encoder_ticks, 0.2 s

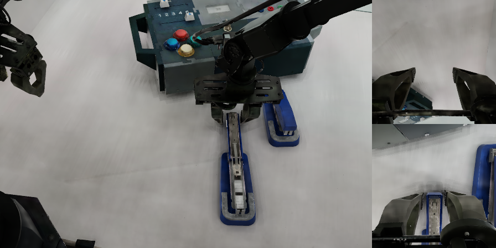R joints 41 34 13 -9 37 42, 337 -3 14, 14 0 -99, 10 -100 1, 34. L joints 15 -17 50 -8 48 40, 253 338 163, 18 -5 -98, 33 94 2, 68. Camera -104 37 567, 60 7 -80, 11 -99 0
2517,2431,2198,1949,2464,2528,34,2221,1860,2617,1953,2588,2498,68

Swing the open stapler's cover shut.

2514,2425,2202,1949,2458,2527,28,2221,1860,2617,1953,2588,2498,68
